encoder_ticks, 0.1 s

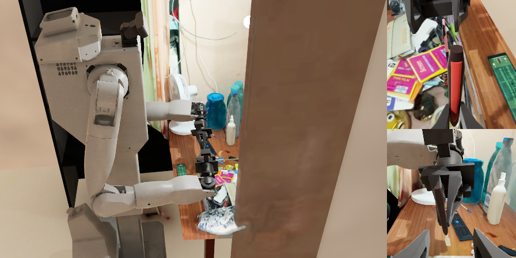R joints 13 -16 5 101 -18 9 77, 400 -67 173, 9 99 7, 99 -10 8, 40. L joints -4 19 -15 -108 -14 3 82, 400 23 142, -8 -86 -50, -97 18 -16, 9. Camera 144 -1528 1330, 11 82 -56, 99 -13 0
2195,1861,2100,3200,1848,2147,2927,40,1999,2264,1880,821,1884,2084,2982,9

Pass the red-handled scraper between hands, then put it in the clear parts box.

2193,1877,2102,3191,1830,2166,2934,41,2002,2251,1871,834,1939,2116,2947,0
